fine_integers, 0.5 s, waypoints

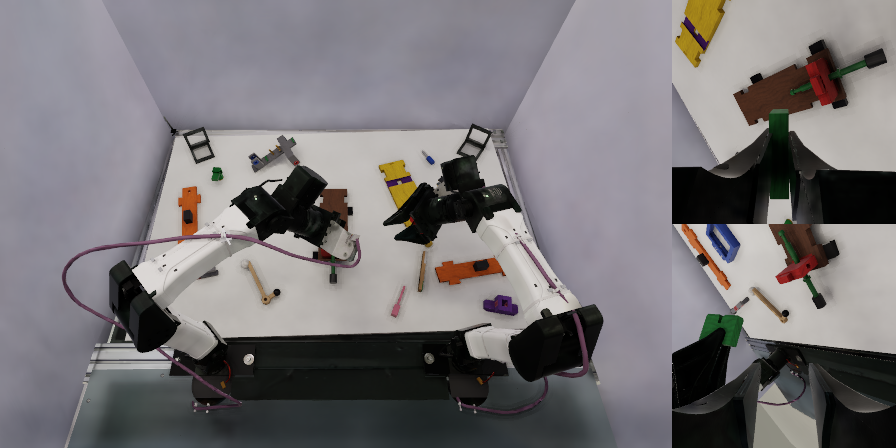R 244 -132 226, 33 58 -75, -43 -61 -66, 41. L 250 22 216, 20 -58 -79, -76 41 -50, 14. Camera -184 -1 961, 51 1 -86, 0 -100 -1
24390,-13232,22588,-23194,7054,-2031,4052,25050,2241,21635,13366,-25560,9855,1374

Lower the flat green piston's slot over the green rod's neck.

22806,-13327,18923,-23037,6876,-7101,3996,29183,879,16372,16114,-20708,8126,0
